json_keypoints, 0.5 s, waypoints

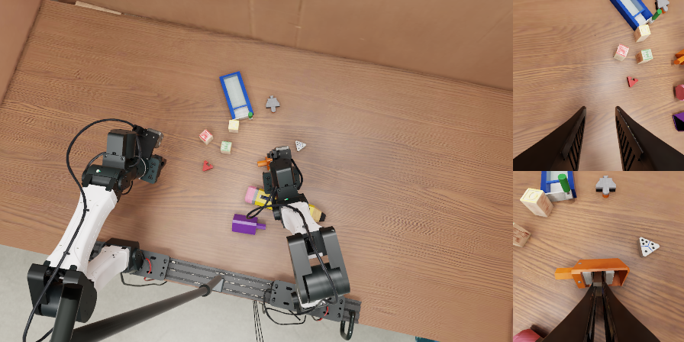R 349 -95 24, 59 23 -78, 34 -94 -2, 9. L 276 234 132, 45 -15 -88, -16 -98 8, 37. Camera 55 -100 1172, 23 5 -97, 21 -98 0
{"right": {"points": [278.0, -122.3, 117.4, 343.7, -81.3, 24.6, 353.6, -108.8, 24.1]}, "left": {"points": [221.7, 251.9, 237.3, 271.3, 206.3, 133.9, 280.3, 262.4, 129.2]}}

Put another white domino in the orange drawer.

{"right": {"points": [277.6, -121.9, 116.9, 342.2, -75.9, 24.6, 355.9, -113.8, 24.1]}, "left": {"points": [221.6, 252.0, 237.1, 271.1, 205.8, 133.9, 280.3, 262.6, 129.1]}}
